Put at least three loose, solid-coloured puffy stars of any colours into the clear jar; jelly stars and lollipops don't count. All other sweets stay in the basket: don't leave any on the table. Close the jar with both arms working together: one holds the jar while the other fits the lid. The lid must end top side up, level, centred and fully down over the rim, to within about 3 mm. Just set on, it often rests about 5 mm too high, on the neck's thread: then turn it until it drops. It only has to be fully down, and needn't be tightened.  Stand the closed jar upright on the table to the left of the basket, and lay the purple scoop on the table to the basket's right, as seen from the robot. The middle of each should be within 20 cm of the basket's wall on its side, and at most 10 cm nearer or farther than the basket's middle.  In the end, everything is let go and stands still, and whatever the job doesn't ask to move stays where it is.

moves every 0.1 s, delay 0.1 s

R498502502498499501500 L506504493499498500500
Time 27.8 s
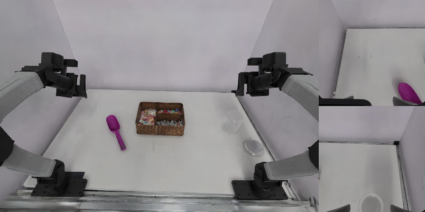C541 R600611402500565576600500501073 L400616405503570571600499497073

R496504503496499502500 L511507486498497500500
R492509503491498503500 L520512477496494499500
R489518502486497505500 L527521469493491499500
R489521502486496505500 L525529469490489499500
R486521502486496506494 L523531470490486500492
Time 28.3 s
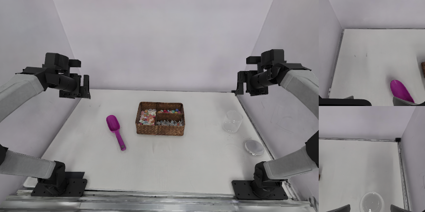C541 R599612403498570571600501502073 L408615399502569572600498498073

R485520501486496506494 L522530469491485500492
R485520501485496506500 L523529467491484500500
R484522500485496507500 L524526470492483500500
R483522500485496507500 L526524474493482500500
R483521500485496507500 L527524478493483500500
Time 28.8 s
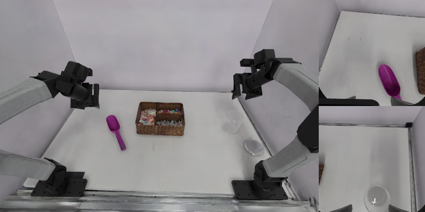C541 R596618403492581558600507505066 L420620387496576565600498509065

R483521500485496507494 L528525479494483500492
R484521500485496507494 L529522478495483500492
R484521499484496507500 L530518477496483499500
R487517500488497505500 L520512488499485499500
R489521498491498504500 L521513488499486499500
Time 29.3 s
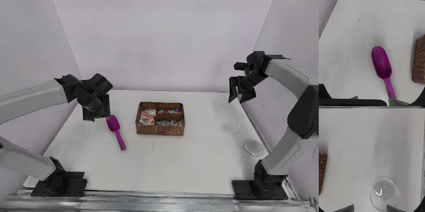C541 R593624403485589542599514507059 L433628376487581557597500523057

R491526494492498503500 L524514483498486499500
R491533491491498503500 L531518477496487499500
R492533490490498503500 L523515484498488499500
R493531489491499502500 L523514484498488499492
R493526492493499502500 L524515481497488499493
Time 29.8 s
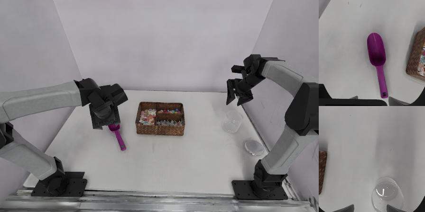C541 R592628404483590539598516507059 L442631369481584551594500534054

R494524492494499502500 L529517478496488499500
R494522492494499502500 L524517481496489500500
R494520491493499502500 L516521488498490501500
R494518490493499502500 L510524493500492502500
R494518490493499501500 L505526495500494504500
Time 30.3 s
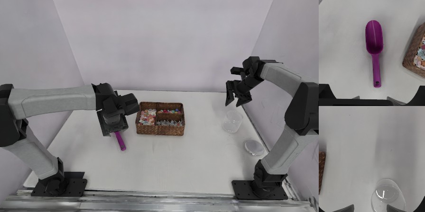C541 R592630404482590540598516508059 L451635363477585547590500544050

R494518490493499501500 L502526496500496506500
R494518490493499501500 L497525496500497507500
R495518490493499501500 L495524496500497508500
R495518490493499501500 L494522499501498507500
R496515492494500501500 L495521501502499507500
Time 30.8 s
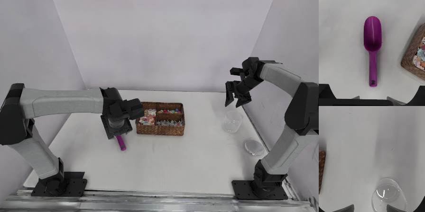C541 R591631404482590539598516508059 L454639363475584548587498549050

R496513493495500501500 L494520503502500507500
R496513493495500501500 L493519502502500507500
R496513493495500501500 L492519500501500507500
R496512494495500501500 L491518498500500508500
R496512494495500501500 L490517496499500508500
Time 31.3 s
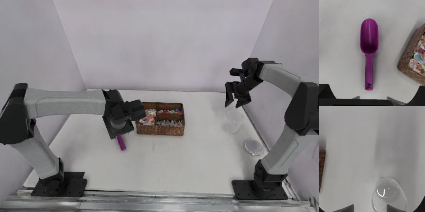C541 R591632403482591538598516508059 L455640365476582552587495549050

R497510495496500501500 L491517495498500507500
R498509495496500501500 L491517495498500507500
R498509496496500501500 L491517495498500507500
R498509496497500501500 L491517495498500507500
R498508496497500501500 L491517495498500507500
R498508496497500501500 L491517495498500507500
R498507496497500501500 L493514496498500506500
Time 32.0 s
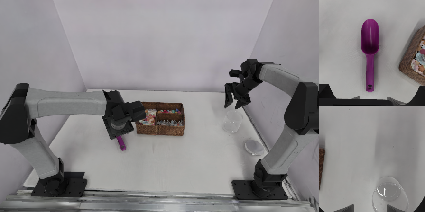C541 R591633403482591537598516508059 L454642365473582551587497549050

R498507496497500501500 L496507497499500503500
R498507496497500501500 L498502499
R498507496497500501500 L499501499
R498507496497500501500 L499501499
R498506497 L499501499
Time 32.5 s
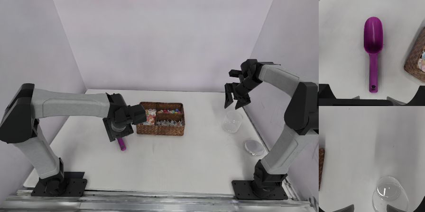C541 R591633403482591536598517508059 L453644364471581550587501549050

R498505498 L499501499
R499503499 L499501499
R499502499 L499501499
R499502499
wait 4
R499502499500500500492 L498505502502500502500
R498503498501500500492 L497509505504500503500
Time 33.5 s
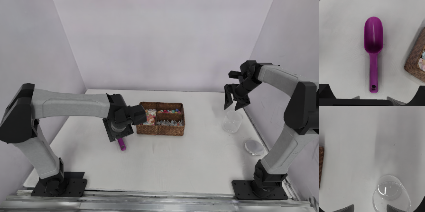C541 R590635402481592535598517508057 L453644364470581550587501549050

R497510497502500500483 L495519512510500506500
R497515496502501500487 L492527518515499508500
R498517496501501500485 L488532522518499510500
R499513497 L487529523519498511500
R500506500 L489519520516499509500
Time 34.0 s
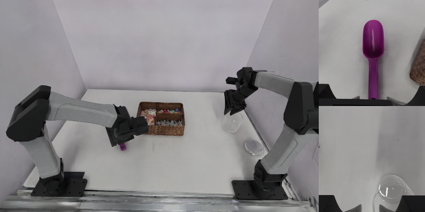C541 R589643401481592533598518507031 L450655369464570561587502549050

R501506500501500500500 L492514518514499506500
R501506501 L494511516512499504500
R501508501501500500500 L494511514510499504500
R501508500 L495508511507499503500
R501506501 L496506509505499502500
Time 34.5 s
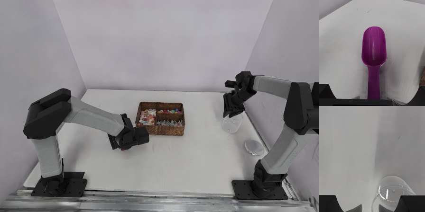C541 R589647400480592533598518507030 L447663374458557571587502550050

R501504501 L497505508503499501500
R501504501 L496506508502499502500
R501503501 L495506507
R501500502 L496506506
R501498502 L496506505
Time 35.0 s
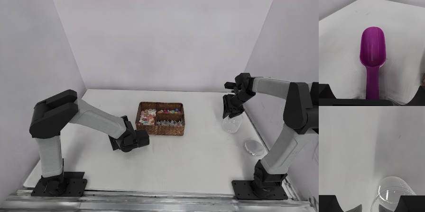C541 R589649400480592533598518507030 L447665376458554573587501550050

R501497502 L497504504500499501500
R501497502 L499502503500499500500
R501497502501500500492 L499501503500499500492
R501497502501500499492 L499500503500499500492
R501497502501500500484 L499500503500499500483
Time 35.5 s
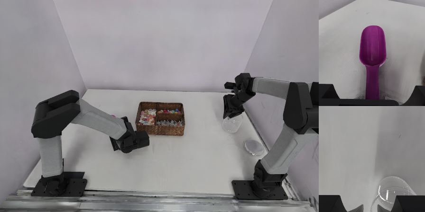C541 R589649400480592533598518507022 L447667376458553573587501550042

R501497502501500500487 L499500503500499500483
R501497502501500499490 L499500504500499500483
R502497502501500499495 L499500504500499500491
R502497502501500499495 L499500503500499500492
R502497502501500499495 L499500503500499500492
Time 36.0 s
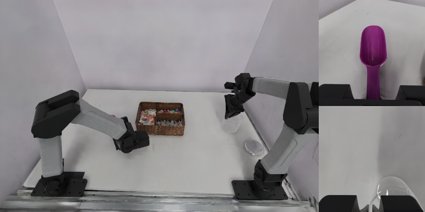C541 R589649400480592533598518507005 L447667376458553573587501550022

R502497502 L499500503
R502497502 L499500503
R502497502 L499500504
R501497502 L499500504
R501497502 L499500503
R501497502 L499500503
R501497502 L499500503
R501497502 L499500503
R501497502 L499500504
R501497502 L499500504
R501497502 L499500503
R501497502 L499500503
R501497502 L499500503
R501497503 L499500504
R500497503 L499500503
R500498503 L499500503
R500487504503500500495 L507485502501500497490
R500476506505500501495 L516469501502501494490
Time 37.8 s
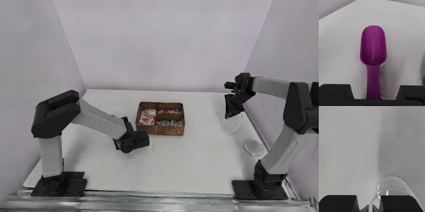C541 R589649400481592533598518507005 L447667376457553573587501550022

R500469505506500501495 L518455499503501492490
R500467503506500501495 L524444500504501489504
R500470501506500500495 L522444499504501488500
R500470496505500500495 L526449499504505490490
R500470490504500500495 L530452496504509492490
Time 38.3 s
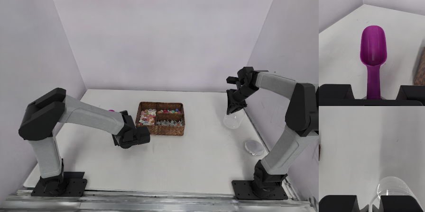C541 R589640400481592535598518507005 L448654374458553574588503548021

R500479478503500501495 L540459495504515493490
R499488470502500501495 L546465496504520493504
R499497472 L535473499503516495500
R499507464497500500495 L528478497502518500500
R499509460497500500495 L527482494502520503490
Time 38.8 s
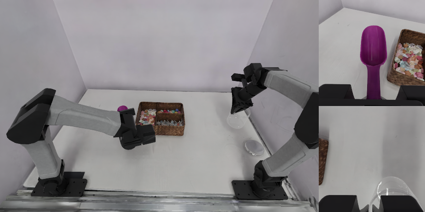C541 R589633392481591538598518508005 L462646371476553582595496531021

R499507452 L534481491502525503490
R499504452 L534482489501527505490
R499504453 L533482490501527506504
R499506453 L533481489501528507500
R498507453497501500495 L534485488501528508490
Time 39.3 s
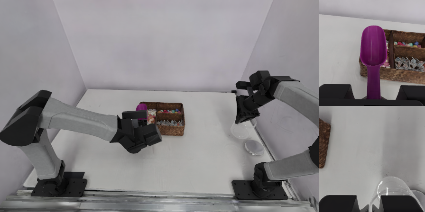C541 R589633375480591537598517509005 L479643368503550587600492502021

R498507453 L535488488501529509490
R498509465497502501495 L536487489501527508504
R499511476497502501495 L537486490502526507500
R499512484496501501495 L535486492502523505490
R499512487496501500495 L540486493502523504490
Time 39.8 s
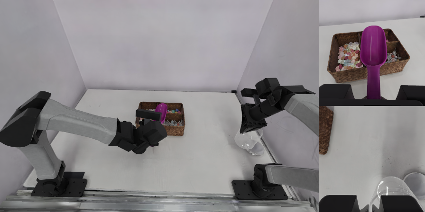C541 R588632361480591537598517509005 L494639365527548584596495471021

R499510491497501500495 L546486494502524503490
R500510492497501501495 L551485500502522502504
R500510493497501501495 L552486507501519501500
R500510493497501501495 L542488509501514501500
R501509494497502500495 L541490513501510500490
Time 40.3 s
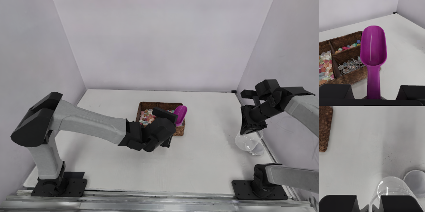C541 R588633360480591536598517509005 L510639363545548575586499449021

R501509494497502500495 L541491520501507500490
R500509494497502500495 L543491523501505499490
R500509494497501501495 L543492525501504499504
R500509494 L543493525501503499500
R500509494 L544493526
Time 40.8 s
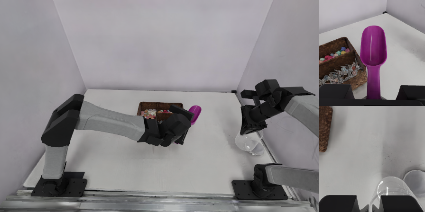C541 R588633360481591536598517509005 L526640368549549572583501444021

R500509494 L532492521500502498490
R501509494 L532491522
R500507495 L535491525
R500506496 L543492528501501497504
R500506496 L529493523
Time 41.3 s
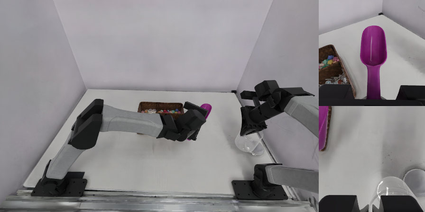C541 R588634359481591535598517509005 L540642374549549572582500443021

R500506496 L527499522
R500505496 L530503524501502498490
R500506496 L531503524501502497490
R500505496 L524514524
R500505496 L520522523501501499504
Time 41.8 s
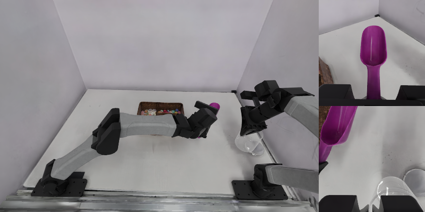C541 R588634359481591535598517509005 L552646380550549572582500443021

R500505496 L516519521
R500505496 L513521519
R500505496 L511519518501501498490
R500504497 L510512517501501497490
R500503498 L506510515501501498490
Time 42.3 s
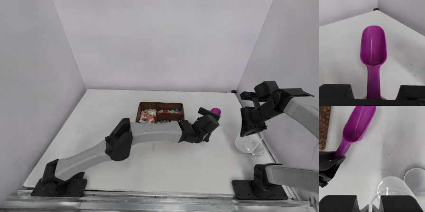C541 R588634359481592535598517509005 L557659384549549572582501443021

L503506514501501499504
L502504513
L501504512500501499500
L499506512500501501490
L497510511
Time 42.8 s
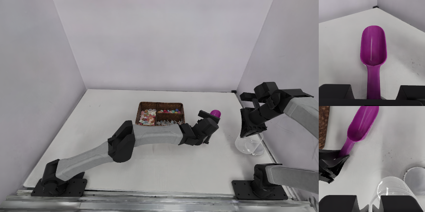C541 R588635358481592534598517509005 L559663384550549572582500443021

L498510511
L498508511500501501504
L498508511
L498508511
L497509510500500501490
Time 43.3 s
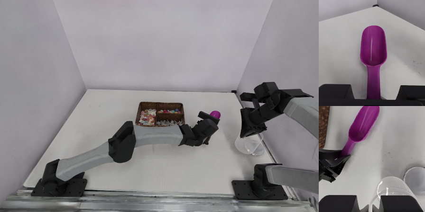C541 R588635358481592534598518509005 L559665384550549572582500443021

L497509509
L497509510
L496509510500500501504
L497508510
L496508509
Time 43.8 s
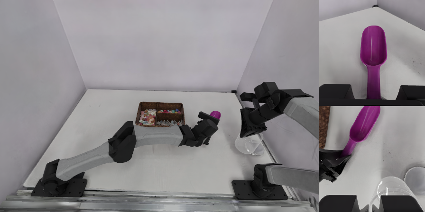C541 R588635358480592534598518509005 L559665385550548572582500443021

L496505509500500502490
L496505510
L496504510
L497504510500500501504
L497504510
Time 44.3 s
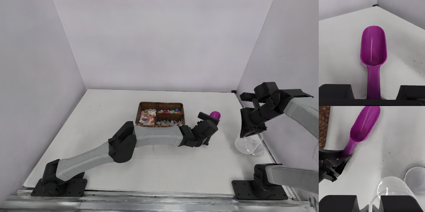C541 R588635358480592534598518509005 L559666385550548572582500443021

L496505510
L496505509500500501490
L496505509
L496505509
L495505509499500502504
